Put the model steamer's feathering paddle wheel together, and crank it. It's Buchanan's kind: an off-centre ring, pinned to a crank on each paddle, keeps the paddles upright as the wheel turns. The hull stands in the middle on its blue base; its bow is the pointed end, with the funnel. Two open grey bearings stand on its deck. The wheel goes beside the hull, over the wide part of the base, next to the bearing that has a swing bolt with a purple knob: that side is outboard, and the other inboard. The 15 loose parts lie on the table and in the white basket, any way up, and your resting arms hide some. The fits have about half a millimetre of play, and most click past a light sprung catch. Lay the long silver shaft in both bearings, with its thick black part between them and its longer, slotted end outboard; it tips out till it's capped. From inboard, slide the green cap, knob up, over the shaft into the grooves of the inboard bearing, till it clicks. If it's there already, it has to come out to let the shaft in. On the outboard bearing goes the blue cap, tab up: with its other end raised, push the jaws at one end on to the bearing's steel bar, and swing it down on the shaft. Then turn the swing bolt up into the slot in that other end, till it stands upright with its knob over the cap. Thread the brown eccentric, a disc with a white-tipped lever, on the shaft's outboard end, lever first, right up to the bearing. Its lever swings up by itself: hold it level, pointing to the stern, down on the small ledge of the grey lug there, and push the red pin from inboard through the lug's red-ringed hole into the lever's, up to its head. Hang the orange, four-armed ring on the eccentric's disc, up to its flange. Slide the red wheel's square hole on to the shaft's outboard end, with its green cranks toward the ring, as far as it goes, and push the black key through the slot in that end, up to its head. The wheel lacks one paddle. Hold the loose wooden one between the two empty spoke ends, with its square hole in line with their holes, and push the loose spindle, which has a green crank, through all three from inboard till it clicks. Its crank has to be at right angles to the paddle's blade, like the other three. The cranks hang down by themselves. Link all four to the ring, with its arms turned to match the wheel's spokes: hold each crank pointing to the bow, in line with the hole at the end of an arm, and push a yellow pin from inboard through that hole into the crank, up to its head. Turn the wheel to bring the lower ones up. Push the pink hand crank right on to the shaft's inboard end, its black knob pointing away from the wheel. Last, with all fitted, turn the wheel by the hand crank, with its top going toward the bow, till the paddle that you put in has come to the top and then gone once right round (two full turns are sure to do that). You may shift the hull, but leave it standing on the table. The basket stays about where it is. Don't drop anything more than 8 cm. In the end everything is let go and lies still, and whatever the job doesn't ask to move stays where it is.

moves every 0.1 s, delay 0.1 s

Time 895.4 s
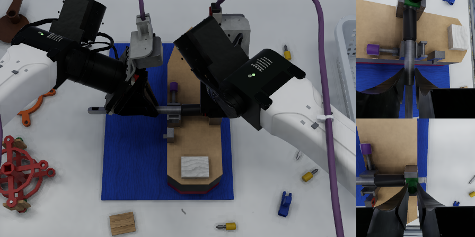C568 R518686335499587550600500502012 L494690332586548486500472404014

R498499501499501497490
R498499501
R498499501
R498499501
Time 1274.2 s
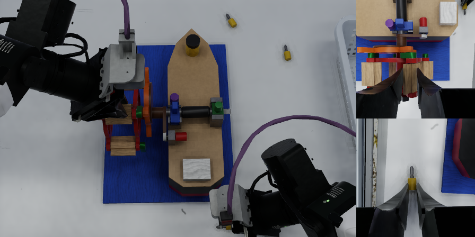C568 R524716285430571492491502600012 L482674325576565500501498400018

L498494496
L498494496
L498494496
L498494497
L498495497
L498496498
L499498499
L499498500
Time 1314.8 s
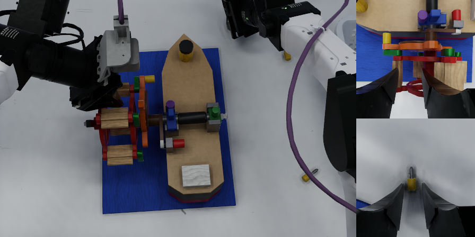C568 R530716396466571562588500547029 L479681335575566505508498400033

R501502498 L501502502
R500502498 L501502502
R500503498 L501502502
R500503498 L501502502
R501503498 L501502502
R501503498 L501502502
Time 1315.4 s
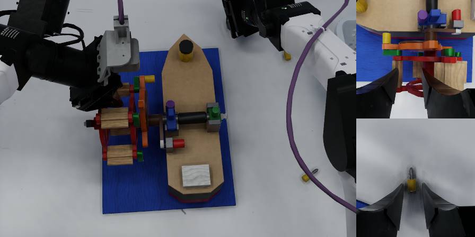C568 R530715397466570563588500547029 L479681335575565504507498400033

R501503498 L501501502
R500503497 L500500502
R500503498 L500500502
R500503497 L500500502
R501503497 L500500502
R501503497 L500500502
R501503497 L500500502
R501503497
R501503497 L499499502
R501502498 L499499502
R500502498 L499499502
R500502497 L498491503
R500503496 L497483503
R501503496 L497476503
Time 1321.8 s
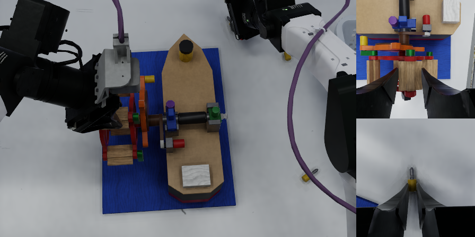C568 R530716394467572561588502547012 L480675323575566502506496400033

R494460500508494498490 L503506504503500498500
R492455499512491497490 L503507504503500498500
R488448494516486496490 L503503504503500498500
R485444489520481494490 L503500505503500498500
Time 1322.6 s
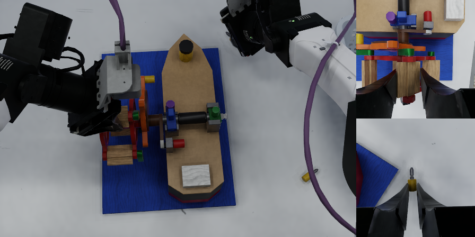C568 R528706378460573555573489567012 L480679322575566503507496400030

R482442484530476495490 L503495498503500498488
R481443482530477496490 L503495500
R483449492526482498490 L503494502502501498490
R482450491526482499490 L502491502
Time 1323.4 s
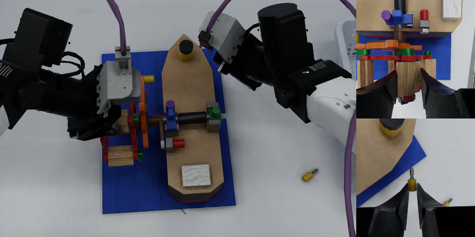C568 R523694358448565555546466582012 L480679321575567503507496400030

R481456490521486501490 L501480504503500498490
R479456487521485501490 L501477504503501498490
R477456485522484500490 L501474503503501497490
R481464489519487500490 L501475503503501497490
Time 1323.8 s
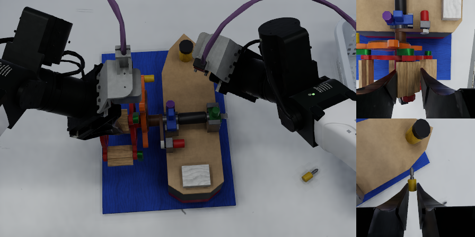C568 R520688350441560554533457584012 L480679321574567503507497400030

R478462487519486500490 L501476503503501497490
R478461487519485500490 L501476503503501497490
R477464483519484499490 L501476503503500497490
R476465481519483499490 L501476503503500497490
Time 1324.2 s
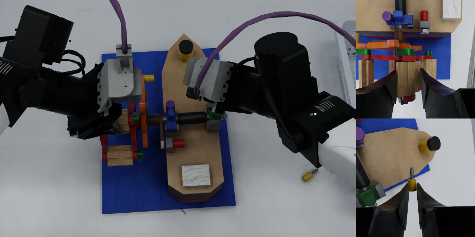C568 R515683343436557552521448583012 L480678321574567503507496400029

R477468483518485499490 L501477503503501496490
R480472486517486499490 L501478503503501496491
R482475489516488499490 L501483503503501497500
R482476490515489499490 L501487503502501497500
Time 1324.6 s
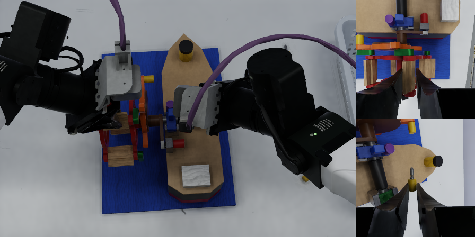C568 R510679335430554547507439579012 L480675321574567503507497400017

R482476492515490499490 L501487503502501497500
R483477493514491500490 L501488504502501497500
R484479496513493500490 L501488504502501497500
R485481498512495501490 L501488504502501497500
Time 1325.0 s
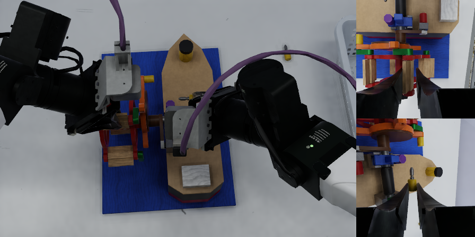C568 R505677331427553543496434575012 L479675321574567503507497400017

R482484499511497502490 L502488504502501497500
R480486501509499502490 L502488505503500497500
R482485505509500503490 L502488505503500497500
R482483509509501504490 L502488505503501497500
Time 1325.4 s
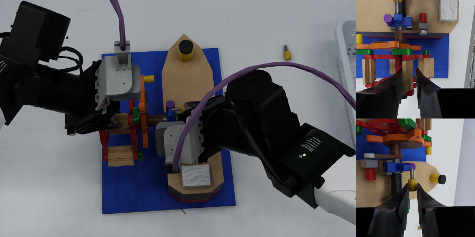C568 R502679326426554540490433573012 L479675321574567503507496400017

R483484512509502505490 L502488505503501497500
R482486512509502505490 L502488505503501497500
R482487512508502505490 L502488505503501497500
R483489512507503505490 L502488505503501497500
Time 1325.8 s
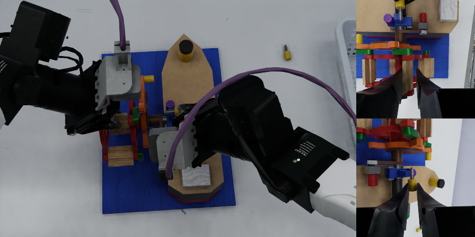C568 R499678325426553541489431572012 L479675321574567503507496400017

R483491512506503505490 L501489504502501497500
R484490512506503505490 L501492503501501497500
R485490512506503505490 L501496501
R486489512506503505490
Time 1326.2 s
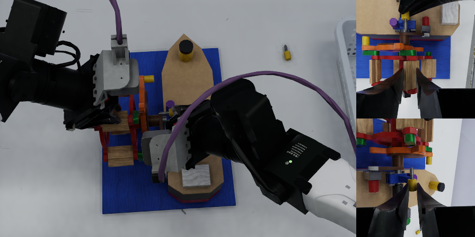C568 R497679325426553541489430571012 L480672322575566504507498400017

R488488512505503505490
R489488512505503505490
R490488512505503505490
R490488512505503505490
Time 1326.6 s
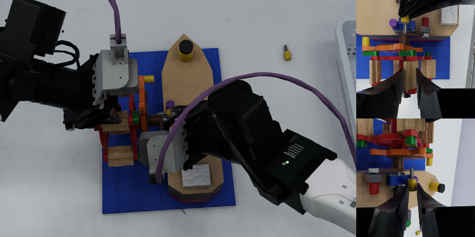C568 R497680325426553541489430571012 L480672322576565504507498400017

R489488512505503505490
R489488512505503505490
R489487512505503505490
R489487512505503505490
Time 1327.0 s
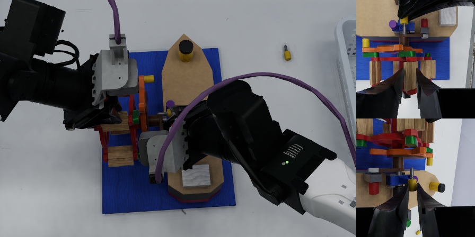C568 R497680325426554541489430571012 L480672322576565503506498400017

R489487512505503505490
R490487512505503506490
R489486512505503506490
R489487512505503505490
R490486512505502505490
R496489507504502504490 L501504502500500500516
R503492503503501503490 L503506504500500500516
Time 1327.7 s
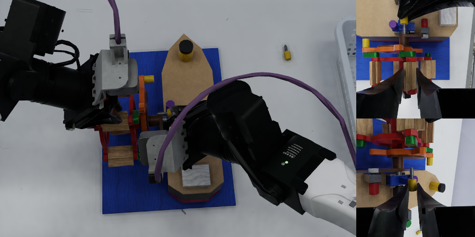C568 R497680325426553542489430571012 L480672322576565503506498400019

R503489504504502504490 L503509504500500500512
R502484507506502505490 L503511503
R496485508505501505490 L502512502
R491485510505501505490 L502515501
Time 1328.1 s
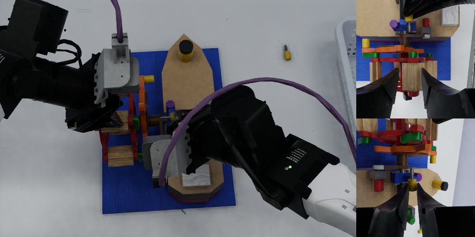C568 R498681324427554541489431571012 L480673323576565503506498400032

R491483511506501506490 L501518499
R491483511506501506490 L501520498
R491483511506501506490 L501516498
R491483511506501506490 L501513498
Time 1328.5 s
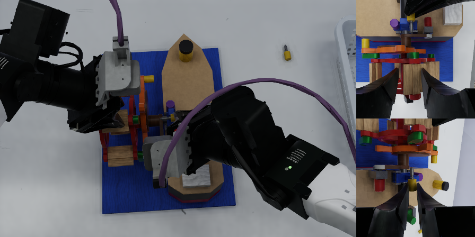C568 R498681324427554541489431571012 L480676323576565504506498400032

R491483511506501506490 L501509497500500501481
R491484511505501505490 L500508495500500501481
R493486509504501504490 L500508493499500501486
R494489508503501503490 L500507490499500501495
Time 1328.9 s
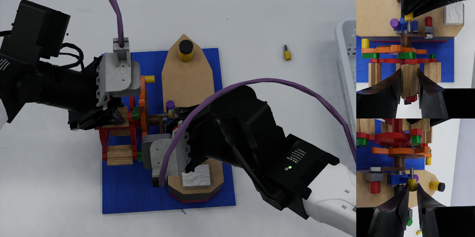C568 R497680325425551542491429570012 L481676323576564504506499400020

R495490507503501503490 L500507491499499501495
R495490507503501503490 L500507491499499501495
R496491507502501502490 L500504492499499501505
R496492506502501502490 L500501492
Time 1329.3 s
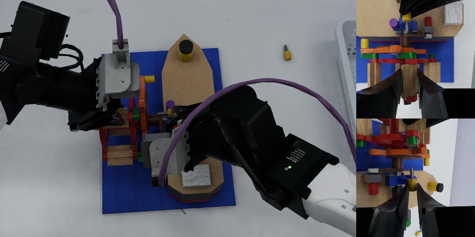C568 R497679325425550543491428569012 L481676323577564504506499400020

R496492506 L499498493
R496492506 L498495493
R496492506 L498495493
R496492506 L498492494
R496492506 L498489495
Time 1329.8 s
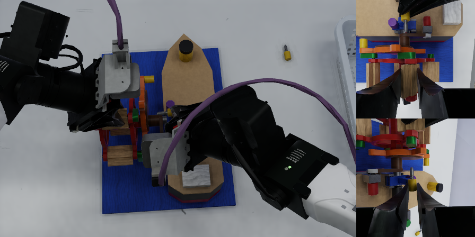C568 R497679325425550543491428569012 L480676323577564503506498400020

R496492506 L498489495
R497491505502501502490 L499490495
R498491505502501502490 L499493496
R499493503 L499496495
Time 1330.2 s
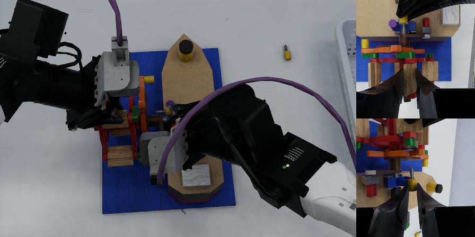C568 R496679326425550543492428569012 L480674322576564503506498400015

R499494503 L499497496
R499494503 L499497496
R499494503 L499497496
R499494503 L499497496
R499494503 L499497496
R499494503 L499497496
R500495502 L499497496
R500496502 L499499498
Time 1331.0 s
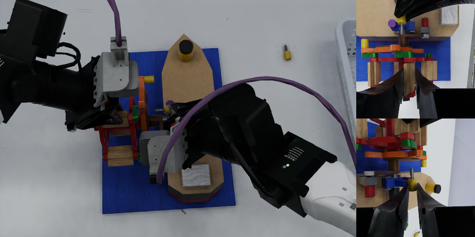C568 R496678326424549543492427568012 L480673322577564503506498400015

R500496502
R500496502 L500503500
R500496502 L500503500
R500496502 L500503500
R500496502 L500503500
R500496502 L500503500
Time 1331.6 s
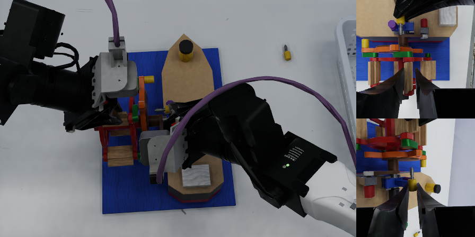C568 R496678326424549544492427568012 L480672321577564504506499400015

R500498501 L500503500
L500503500
L500503500
L500503500
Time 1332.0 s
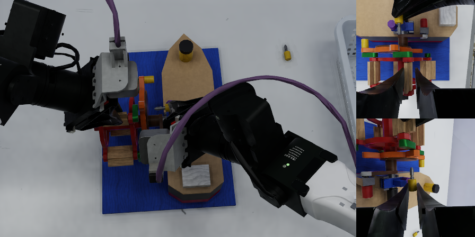C568 R496677327425549544493427568012 L480673321576564504506498400015

L500503500
L500502500
R500499502503500500490 L500502501501500501500
R499499503506501501490 L499503502
R497500503508500501490 L499503503
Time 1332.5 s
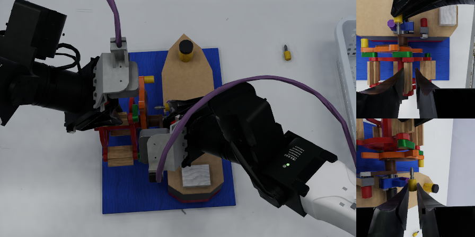C568 R496677327424548545493426567012 L480673321576565504507498400015

R497502502510500500490 L499503503
R498508499509499499490 L499502503501500500490
R498512497508498497490 L499502503
R497513496507498497490 L499502503501500500489
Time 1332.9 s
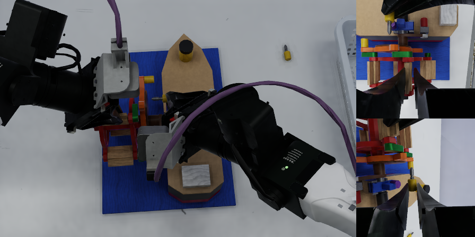C568 R495674329424541550498421561012 L480673321576565504507499400008

R496512496506498497490 L499502503
R496514495503498496490 L500502502502501500500
R497515495502498496490 L501502501504501500500
R500515495501499496490 L501502501506501501497
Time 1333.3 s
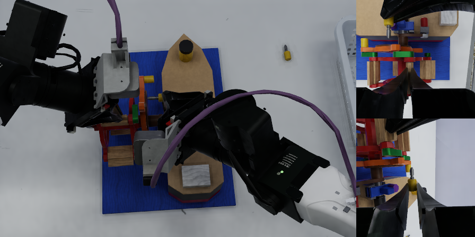C568 R493674329423538551498418558012 L480673321576565504507499400004

R501514495501499496490 L501502500508501501497
R501514495501498496490 L500502499509501501497
R501515495500498496490 L500502500509500501497
R502515494500498495490 L500502500507500501497
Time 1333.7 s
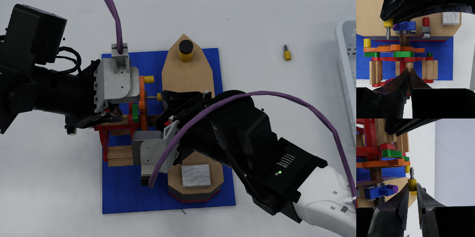C568 R493673329423537552498418557012 L480673321575565508507504400004

R502516494500498495490 L501502501506501500497
R502515494500498495490 L500502501504501500497
R502515494500498495490 L500502501503501500497
R502516494500498495490 L500502501
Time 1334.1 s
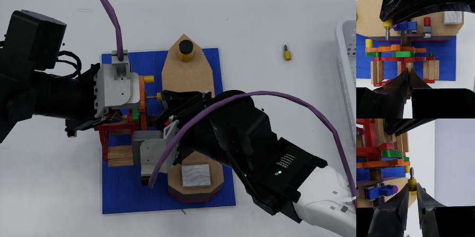C568 R492673329423537552499418557012 L480673321575565510507508401004

R502516494500498495490 L500502501
R502516494500498495490 L500502501
R502516494500498495490 L500502501
R502516494500498495490 L501502501
R502514495500498496490 L500502500
R501511496499499497490 L500502500
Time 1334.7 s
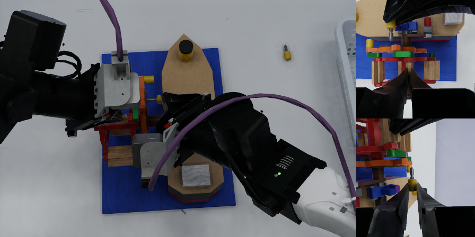C568 R493676328424539551496418557012 L480673321575565511507509401004

R501505498 L500502500
L500502500
L500502500
L500502500
R498502499 L500502500
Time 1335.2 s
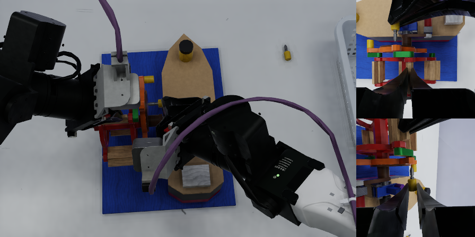C568 R493677328424540551495418557012 L480673321575565511507509401004

R497503498 L500502500
R495503498 L500502500
R493502498 L500502500
R493500499 L500502500
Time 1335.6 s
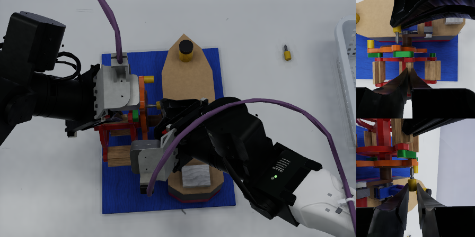C568 R492678327424541550494418557012 L480673321576565511506510401004

R492497499500500501490
R491494499
R490492499501500503490 L500502500
R489491499501499504490
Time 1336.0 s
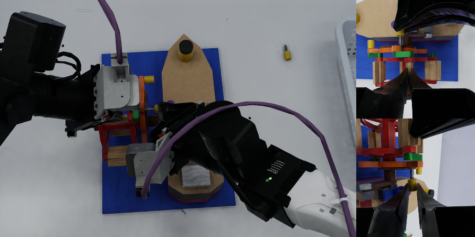C568 R491680327425543551492418557012 L480673321576565511506510401004

R487490499500498504490
R487490498500498505490 L500502500
R487489498500497505490
R488488498500497505490 L500502499
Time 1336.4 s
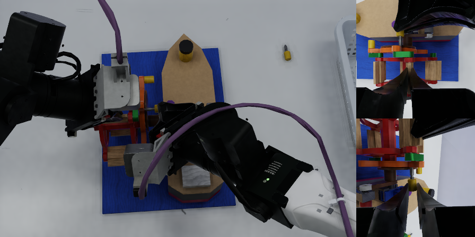C568 R491680327426543552492418557012 L480673322575565512506511401004

R488489497500497505490
R488488497500497505490 L500502499
R488489497500497505490
R488489498500497505490
R488489497500497505490
R488489497500497505490
R488489497500497505490
R488489497500497505490
R488489497500497505490
R488489498500497505490
R494492499498497505490
R499494500496497504490
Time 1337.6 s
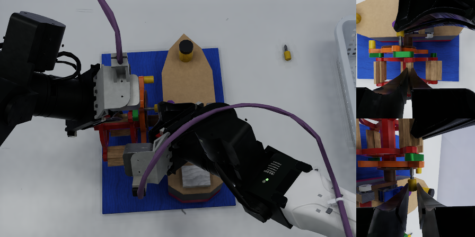C568 R491680327427543553493418557012 L480673322575565512506511401004

R503496500495497504490 L500502499
R505498501495497504490 L500502499
R506498500495498503490 L500502499
R507495501498499502490 L500502498
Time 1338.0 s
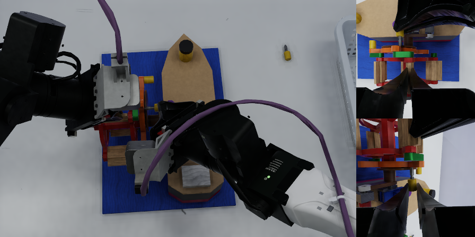C568 R491680328425542551494419559012 L480673322575565512506511401004

R508492501500500501490 L500502498
R507490501501500501490 L500502499
R505488499502499501490 L500502499
R505489500 L500502499
R505489500 L500502498
R505489500 L500502498
R505489500 L500501499
R505489500
R505489500 L500502499
R505490500 L500502499
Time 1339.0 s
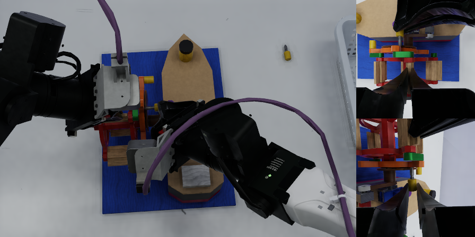C568 R491680328424542550494420559012 L480673322575565512506511401004

R504491500 L500501498
R503495500 L500501499
R503500501 L500501499
R503502501 L500501499
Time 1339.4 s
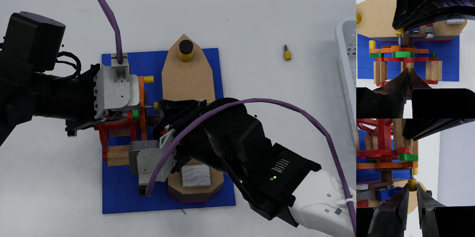C568 R491677327423540550495419558012 L480673322575565512506511401004

R503501501 L500502498
R503501501 L500501499
R503501501 L500501499
R503501501
R503501501 L500501499
R503501501 L499501499
R503502501 L500501499
R503502502
R504503503 L500501498
R504503503
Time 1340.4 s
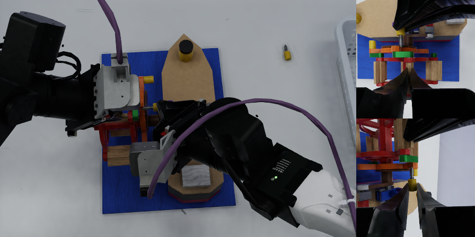C568 R491676326422540548494418558012 L480673322575565512506511401004

R504503504500503499490
R505502501500504499490 L500501498
R505501499499505498490 L500501498
R507502501499505498490 L500501498
R509505505499505498490
